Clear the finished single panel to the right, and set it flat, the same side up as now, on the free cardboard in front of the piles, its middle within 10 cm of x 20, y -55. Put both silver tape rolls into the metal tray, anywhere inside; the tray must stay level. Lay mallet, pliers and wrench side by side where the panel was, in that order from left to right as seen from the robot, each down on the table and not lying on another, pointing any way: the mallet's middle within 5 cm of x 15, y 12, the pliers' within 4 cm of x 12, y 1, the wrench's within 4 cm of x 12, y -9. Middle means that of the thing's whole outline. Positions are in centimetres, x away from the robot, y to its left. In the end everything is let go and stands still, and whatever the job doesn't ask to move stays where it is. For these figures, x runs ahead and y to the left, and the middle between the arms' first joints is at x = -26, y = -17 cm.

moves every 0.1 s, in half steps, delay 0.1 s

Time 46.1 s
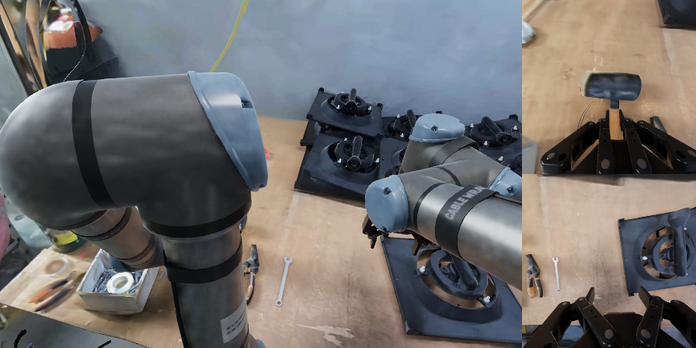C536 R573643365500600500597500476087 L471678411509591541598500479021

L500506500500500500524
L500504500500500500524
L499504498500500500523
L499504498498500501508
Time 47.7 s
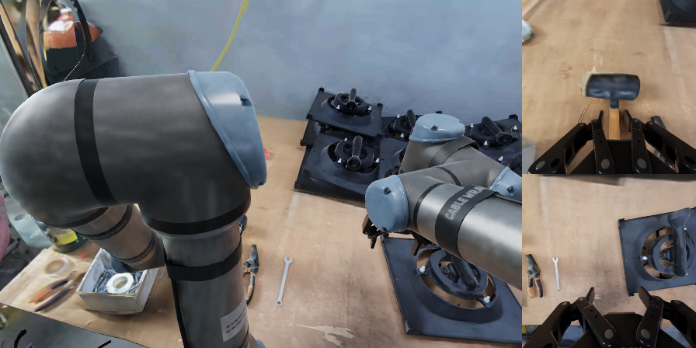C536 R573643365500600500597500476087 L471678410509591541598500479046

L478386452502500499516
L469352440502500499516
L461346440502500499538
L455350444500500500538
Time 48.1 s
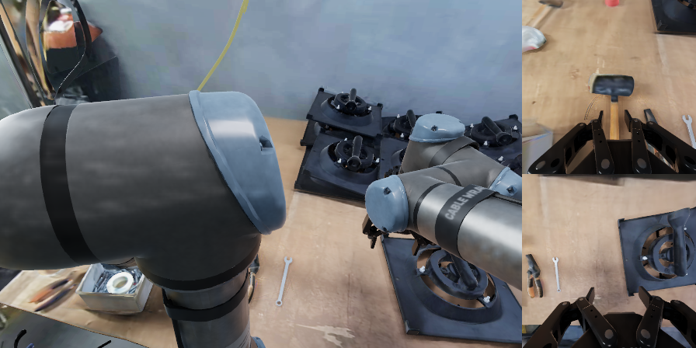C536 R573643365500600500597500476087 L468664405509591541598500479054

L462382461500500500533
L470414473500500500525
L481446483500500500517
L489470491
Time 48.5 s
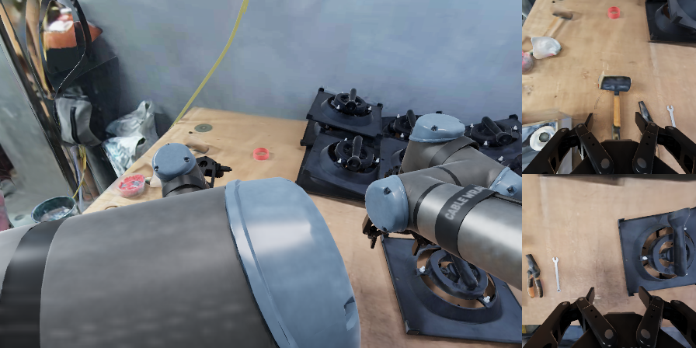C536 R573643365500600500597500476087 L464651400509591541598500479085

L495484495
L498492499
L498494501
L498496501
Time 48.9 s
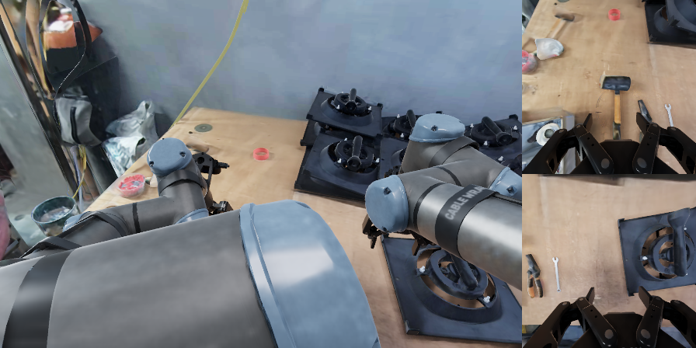C536 R573643365500600500597500476087 L463649399509591541598500479087

hold
hold
hold
hold
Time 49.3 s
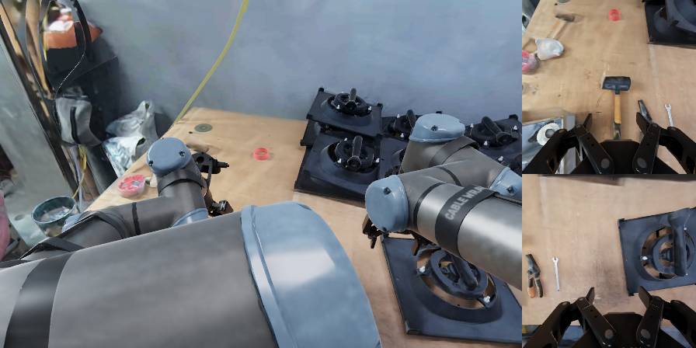C536 R573643365500600500597500476087 L463649399509591541598500479087

hold
hold
hold
hold
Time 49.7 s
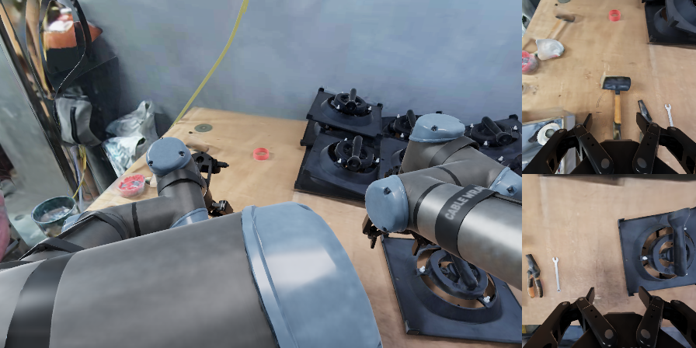C536 R573643365500600500597500476087 L463649400509591541598500479087

hold
hold
hold
hold
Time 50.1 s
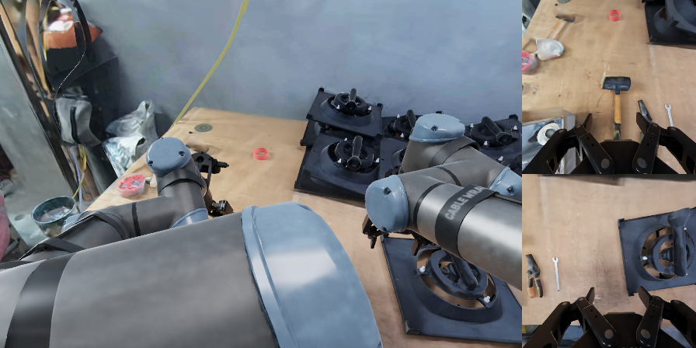C536 R573643365500600500597500476087 L463649400509591541598500479087

done
